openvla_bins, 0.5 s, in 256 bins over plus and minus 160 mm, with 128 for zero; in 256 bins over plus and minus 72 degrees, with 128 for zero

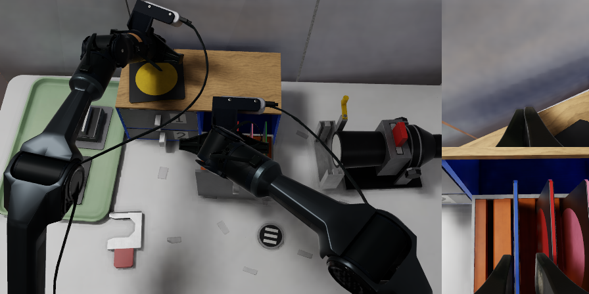R 8 -7 889, 3 -5 100, 100 5 -3, 15. L -132 -229 983, 31 -27 91, 90 38 -20, 0. Camera 956, 0 -45 -90

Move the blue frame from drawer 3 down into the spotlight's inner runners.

128 128 128 128 128 128 41 128 128 128 128 128 128 0
